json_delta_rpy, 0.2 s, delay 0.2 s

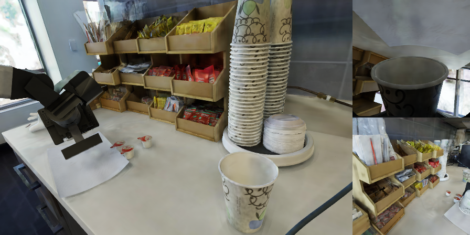R 398 125 139, 34 80 -50, -94 30 -16, 66. Camera 206 -502 320, 67 63 -39, 66 -75 -10

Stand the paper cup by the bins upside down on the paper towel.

{"arm": {"position": {"x": 0.3, "y": 0.3, "z": -5.7}, "rotation": {"roll": -0.1, "pitch": -0.2, "yaw": 0.1}, "grip": 0.86}}
